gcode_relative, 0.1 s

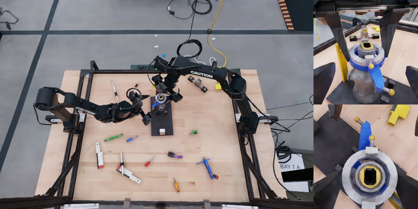R 138 -8 116, -34 37 -87, 74 67 0, 60. L 99 44 135, 50 -81 -30, -86 -52 -4, 80. Camera -300 -2 1023, 40 2 -92, 1 -100 -2

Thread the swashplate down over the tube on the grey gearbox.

T1 G91 G1 X0.0 Y0.0 Z0.0 A0.0 B0.0 C0.0 S24.8
